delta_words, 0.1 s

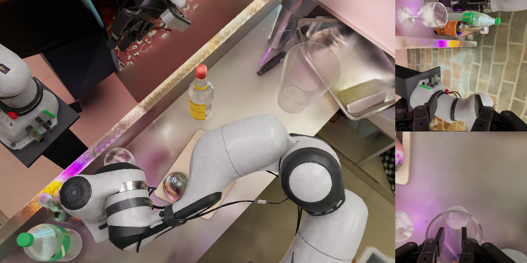R -240 1111 124, 2 100 -2, -33 -1 -94, 28. L -202 834 510, -67 48 -57, -29 -87 -39, 57. Camera 1213, 0 95 32, 100 0 0

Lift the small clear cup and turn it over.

R left 6 down 4 near 1 tipaway 1 cw 1 tipleft 1 close 1 L right 0 open 1
